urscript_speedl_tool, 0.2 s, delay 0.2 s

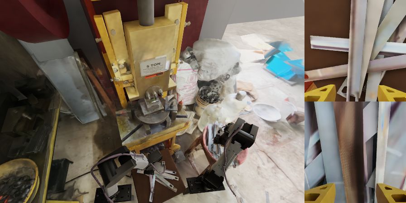R 526 1017 379, -1 100 -1, 94 0 -34, 38. L -31 964 197, 13 99 7, -10 9 -99, 39. Camera 1603, -2 77 64, 100 3 0

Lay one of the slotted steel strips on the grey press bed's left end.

speedl(in_tool([-0.023, -0.007, -0.082, -0.01, 0.04, 0.01]), a=5) # right
rq_move(152) # right
speedl(in_tool([-0.004, 0.001, -0.001, -0.01, -0.01, 0.00]), a=5) # left
rq_move(152) # left
